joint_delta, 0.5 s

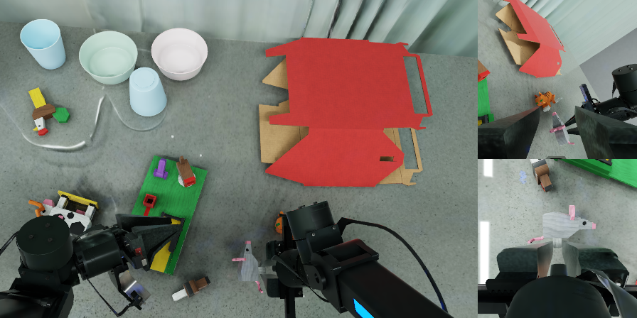R joints 17 101 49 -22 -16 108, 299 -108 78, 13 34 -93, 99 0 14, 12. L joints -10 108 32 55 52 147, 353 52 172, 42 -88 -24, -48 -44 76, 40. Camera 168 6 853, 40 -9 -91, -2 -100 8

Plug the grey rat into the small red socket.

R586501602644516412488 L499504502500495494501
